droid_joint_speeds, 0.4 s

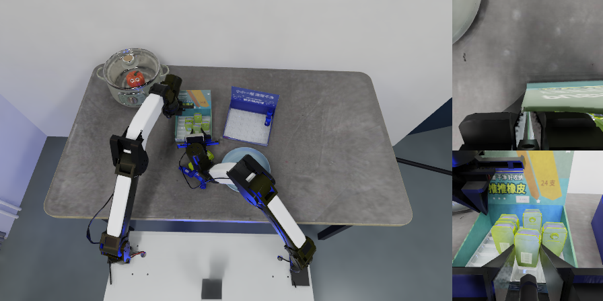R joints 49 141 83 43 39 10, 484 78 43, 96 15 -23, 15 -99 -3, 31. L joints -15 146 140 -63 -6 -16, 561 173 59, 34 1 -94, 4 -100 0, 2. Camera -106 -33 981, 47 -1 -88, 2 -100 2

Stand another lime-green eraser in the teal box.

[0.00, 0.00, 0.01, 0.01, 0.01, -0.02, 0.51, 0.00, 0.00, 0.00, 0.00, 0.02, 0.00, 1.00]
